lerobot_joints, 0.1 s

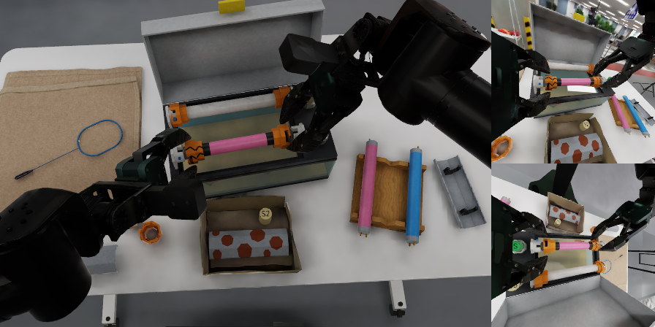R joints -69 -33 70 -79 -13 29 73, 516 -73 141, -11 48 -87, 99 14 -5, 52. L joints -41 58 -66 -133 0 51 -14, 484 104 140, 66 -40 -64, -72 -12 -68, 52. Camera 152 5 824, 41 0 -91, -2 -100 -1
{"right_j1.pos": -69.0, "right_j2.pos": -33.0, "right_j3.pos": 70.3, "right_j4.pos": -78.6, "right_j5.pos": -13.0, "right_j6.pos": 29.4, "right_j7.pos": 73.5, "right_grip.pos": 55, "left_j1.pos": -40.8, "left_j2.pos": 58.5, "left_j3.pos": -66.2, "left_j4.pos": -133.0, "left_j5.pos": -0.3, "left_j6.pos": 51.2, "left_j7.pos": -13.8, "left_grip.pos": 55}

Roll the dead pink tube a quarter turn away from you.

{"right_j1.pos": -68.1, "right_j2.pos": -38.2, "right_j3.pos": 68.8, "right_j4.pos": -88.1, "right_j5.pos": -13.2, "right_j6.pos": 31.3, "right_j7.pos": 69.3, "right_grip.pos": 56, "left_j1.pos": -42.2, "left_j2.pos": 61.9, "left_j3.pos": -62.3, "left_j4.pos": -137.7, "left_j5.pos": 5.3, "left_j6.pos": 53.9, "left_j7.pos": -18.4, "left_grip.pos": 56}
